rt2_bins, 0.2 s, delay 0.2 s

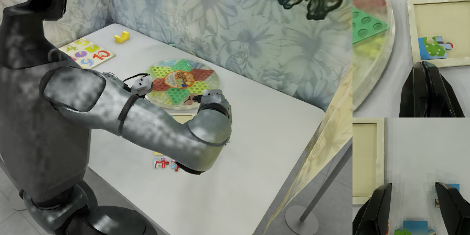R 303 -192 31, 43 35 -83, 62 -78 0, 44. L 273 -23 13, 45 -69 -56, -84 -54 -1, 0. Camera -156 -451 579, 55 46 -70, 64 -77 0

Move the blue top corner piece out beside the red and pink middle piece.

0 125 145 128 127 128 131 117 128 128 128 128 128 128 255
